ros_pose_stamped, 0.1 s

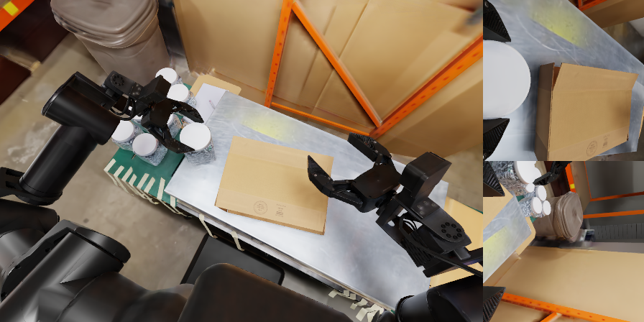R 419 -23 458, 53 76 -37, 82 -57 0, 103. L 362 294 298, 16 -69 -71, -97 -25 3, 90. Camera 158 49 914, 30 15 -94, 45 -89 0
right_pose: {position: {x: 0.4188, y: -0.0225, z: 0.4579}, orientation: {x: -0.733, y: -0.382, z: -0.499, w: 0.261}}
right_gripper: {position: 0.1030}
left_pose: {position: {x: 0.3621, y: 0.2936, z: 0.2979}, orientation: {x: 0.735, y: -0.560, z: 0.293, w: 0.244}}
left_gripper: {position: 0.0901}

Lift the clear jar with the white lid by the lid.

right_pose: {position: {x: 0.3892, y: 0.0457, z: 0.4775}, orientation: {x: -0.735, y: -0.400, z: -0.482, w: 0.261}}
left_pose: {position: {x: 0.3739, y: 0.2714, z: 0.2891}, orientation: {x: 0.712, y: -0.588, z: 0.295, w: 0.245}}
left_gripper: {position: 0.0494}
